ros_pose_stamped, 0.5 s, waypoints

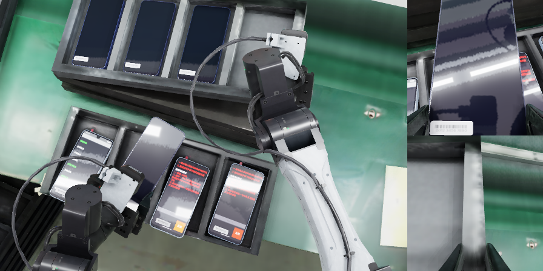R 445 -216 262, 68 -37 -64, -31 -93 20, 19. L 269 102 163, 59 -43 -68, -58 -81 0, 77. Camera 115 -22 1134, 24 -3 -97, -11 -99 0
right_pose: {position: {x: 0.4447, y: -0.2160, z: 0.2617}, orientation: {x: 0.899, y: -0.103, z: 0.395, w: 0.158}}
right_gripper: {position: 0.0185}
left_pose: {position: {x: 0.2690, y: 0.1024, z: 0.1627}, orientation: {x: 0.873, y: -0.282, z: 0.378, w: 0.122}}
left_gripper: {position: 0.0768}

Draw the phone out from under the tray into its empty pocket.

right_pose: {position: {x: 0.4172, y: -0.2114, z: 0.2106}, orientation: {x: 0.895, y: -0.154, z: 0.401, w: 0.123}}
right_gripper: {position: 0.0000}
left_pose: {position: {x: 0.2603, y: 0.0720, z: 0.1860}, orientation: {x: 0.874, y: -0.262, z: 0.393, w: 0.115}}
left_gripper: {position: 0.0364}
